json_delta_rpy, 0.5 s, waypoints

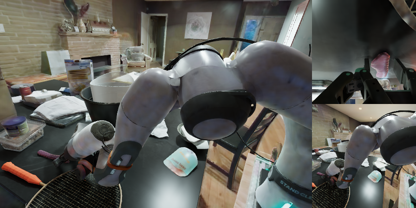R 754 329 14, 72 14 -68, -18 98 1, 42. Camera 159 505 522, 52 -74 -41, -80 -59 6

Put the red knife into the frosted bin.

{"arm": {"position": {"x": -2.9, "y": -0.9, "z": 0.7}, "rotation": {"roll": -0.4, "pitch": 0.4, "yaw": 0.3}, "grip": 0.03}}
